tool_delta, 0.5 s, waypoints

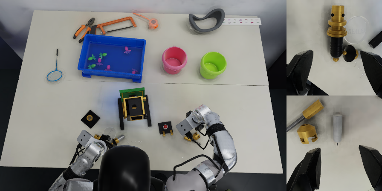R 222 1024 251, 0 100 1, -57 -1 82, 56. L -158 1017 158, 3 96 28, 56 -25 79, 65. Camera 1079, 1 94 35, 100 -1 0

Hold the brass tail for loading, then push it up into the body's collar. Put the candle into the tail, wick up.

R500500508500500500475 L498501508500500500474
